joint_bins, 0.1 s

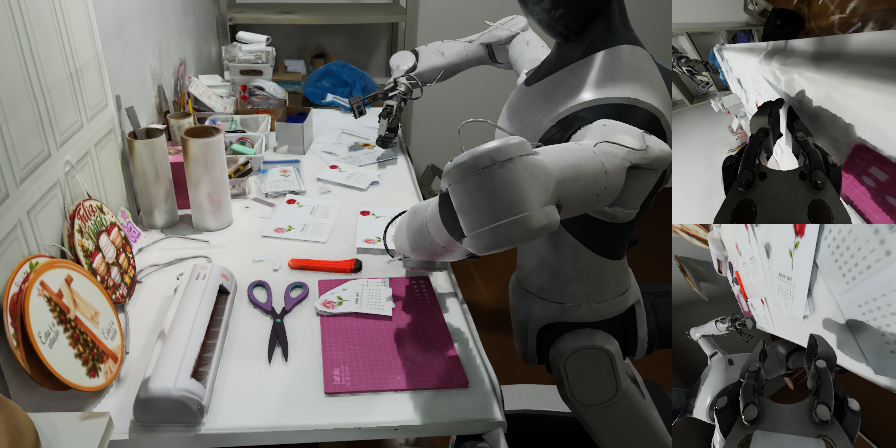R joints 67 -16 -83 -73 72 -17 79, 381 -419 91, 18 79 -59, -13 -57 -81, 54. L joints -26 -39 52 -128 112 4 6, 271 24 17, 6 -82 -57, -4 57 -82, 3. Camera 278 1025 631, 14 -86 -49, -99 -16 0

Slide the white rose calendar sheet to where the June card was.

128 128 128 128 128 128 128 116 128 129 128 129 129 128 131 34
